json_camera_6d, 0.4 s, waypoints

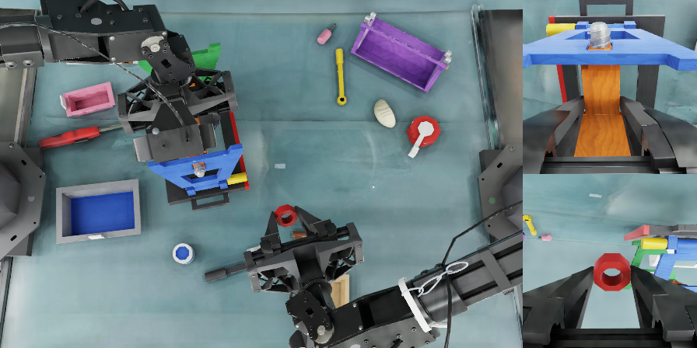R 38 66 660, -19 -55 81, -97 26 -5, 29. L -100 -58 667, 8 46 88, -98 21 -2, 29. Camera 783, 0 -26 -97
{"right": {"position": [0.038, 0.066, 0.660], "rotation": [0.178, 0.794, 0.581, -0.965, 0.256, -0.054], "gripper": 0.029}, "left": {"position": [-0.100, -0.058, 0.667], "rotation": [0.198, 0.862, -0.466, -0.977, 0.214, -0.020], "gripper": 0.029}}

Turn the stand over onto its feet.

{"right": {"position": [0.006, 0.065, 0.648], "rotation": [0.563, 0.518, 0.644, -0.796, 0.550, 0.253], "gripper": 0.000}, "left": {"position": [-0.100, -0.058, 0.667], "rotation": [0.199, 0.862, -0.466, -0.977, 0.214, -0.022], "gripper": 0.000}}
